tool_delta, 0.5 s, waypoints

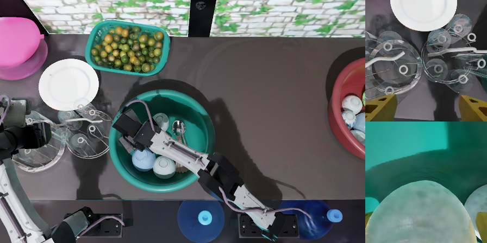R -163 1035 299, -21 92 33, 80 -3 60, 89. L -422 773 235, -2 88 48, 100 0 5, 58. Camera 1084, 0 95 32, 100 0 0

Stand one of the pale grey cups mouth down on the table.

R501498490502501500501 L500500500500500500501
